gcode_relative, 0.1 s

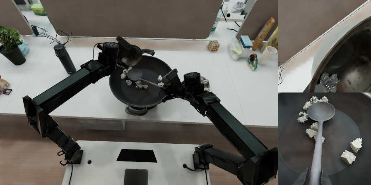R 291 -121 207, 59 61 -53, 70 -71 -2, 15. L 442 114 297, 92 -2 -38, -26 -78 -58, 4. Camera -178 -34 855, 56 4 -83, 4 -100 -2

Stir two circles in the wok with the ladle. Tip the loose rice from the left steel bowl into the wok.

T1 G91 G1 X-11.0 Y3.2 Z2.1 A-0.5 B0.6 C1.6 S0.0
T2 G91 G1 X0.0 Y0.0 Z0.0 A0.0 B0.0 C0.0 S0.0
